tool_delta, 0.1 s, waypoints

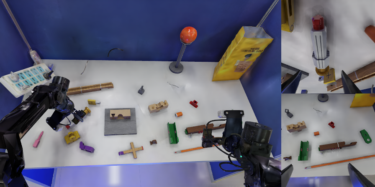R 321 609 254, -4 72 70, 100 0 5, 88. L -224 787 391, 18 96 21, -77 0 64, 61. Camera 853, 7 84 54, 100 -8 0

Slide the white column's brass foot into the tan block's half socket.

R500501500500500500500 L500495533501500498501
